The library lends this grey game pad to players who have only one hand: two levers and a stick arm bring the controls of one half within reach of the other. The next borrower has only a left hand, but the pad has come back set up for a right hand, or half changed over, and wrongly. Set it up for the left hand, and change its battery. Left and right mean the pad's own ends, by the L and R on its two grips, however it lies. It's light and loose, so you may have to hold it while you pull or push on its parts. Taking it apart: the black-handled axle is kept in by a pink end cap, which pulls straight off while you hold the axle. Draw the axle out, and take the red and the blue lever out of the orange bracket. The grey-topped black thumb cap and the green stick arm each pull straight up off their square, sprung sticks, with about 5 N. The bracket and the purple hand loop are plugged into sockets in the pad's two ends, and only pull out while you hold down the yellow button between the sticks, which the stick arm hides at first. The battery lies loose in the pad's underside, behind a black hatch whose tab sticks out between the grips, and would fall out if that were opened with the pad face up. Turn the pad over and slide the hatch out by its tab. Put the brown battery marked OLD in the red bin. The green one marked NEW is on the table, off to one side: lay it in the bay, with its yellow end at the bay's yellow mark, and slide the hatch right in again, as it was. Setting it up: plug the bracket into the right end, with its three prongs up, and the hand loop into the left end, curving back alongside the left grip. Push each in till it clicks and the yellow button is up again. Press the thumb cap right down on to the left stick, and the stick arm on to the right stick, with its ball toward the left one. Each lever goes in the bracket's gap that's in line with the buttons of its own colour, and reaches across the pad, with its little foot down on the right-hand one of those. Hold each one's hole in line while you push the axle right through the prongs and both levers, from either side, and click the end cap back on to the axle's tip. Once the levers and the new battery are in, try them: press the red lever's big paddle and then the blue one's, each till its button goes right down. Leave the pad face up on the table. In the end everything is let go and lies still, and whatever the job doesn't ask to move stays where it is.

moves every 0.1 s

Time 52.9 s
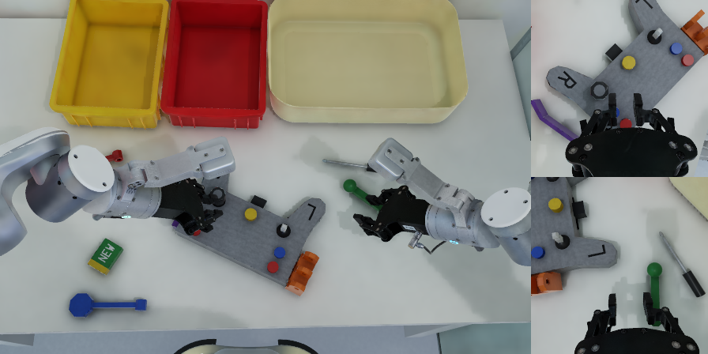C568 R545698318450579534557501582032e624621234 L486690314556581517536495407019e385625256

R436491482499483495489 L493501513501522497514
R434496479498482495484 L494501515502523496515
R435496479498482496489e474516542 L493501516502524495509
R442497481499484496489e472515539 L493502515501525495505
